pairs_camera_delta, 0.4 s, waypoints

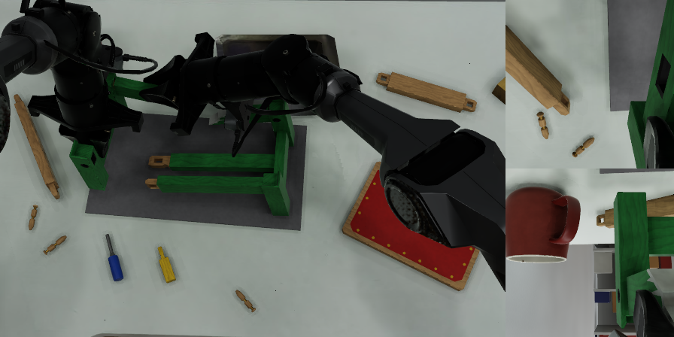R -136 -106 940, -84 5 55, -20 90 -39, 14. L -214 -32 945, -2 55 83, 98 15 -8, 14. Camera 955, 0 -40 -92

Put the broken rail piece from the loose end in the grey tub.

R: position x=+2 y=-2 z=-2 rotation rx=-0.9 ry=+2.0 rz=-2.2 grip=-6 | L: position x=+0 y=+0 z=+0 grip=-14
